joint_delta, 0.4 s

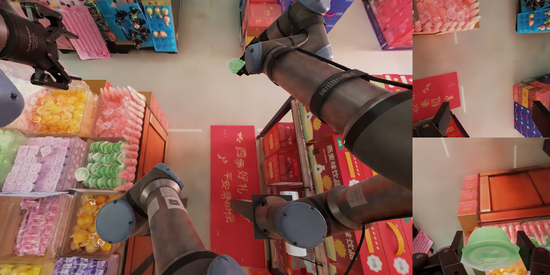R joints -76 -104 -107 -47 116 115, 572 -127 434, 7 48 -87, -99 15 0, 60. L joints -46 -54 -111 -84 70 -47, 381 317 686, 50 -1 -87, 87 -6 50, 88. Camera 74 -6 1017, 32 2 -95, 2 -100 -2

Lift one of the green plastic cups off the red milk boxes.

R647558408570492579486
